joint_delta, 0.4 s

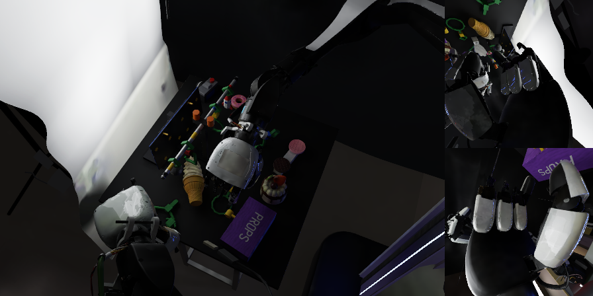R joints -11 -89 72 55 -26 -132, 371 107 107, -49 17 -86, -27 -96 -4, 29, tips 36 98 71, 38 44 76, 22 74 7, 37 72 -7, 50 71 -23. L joints -13 -41 81 -42 45 106, 466 276 205, -25 -54 -81, 91 -42 0, 25, tips 25 -95 77, 25 -45 79, 19 -76 9, 34 -74 0, 49 -77 -18. Camera 273 443 832, 21 -50 -84, -92 -40 0

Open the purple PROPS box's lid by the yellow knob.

R484430579526470456506t500500500i500501500 L486540487531492484506t500501500i500500500
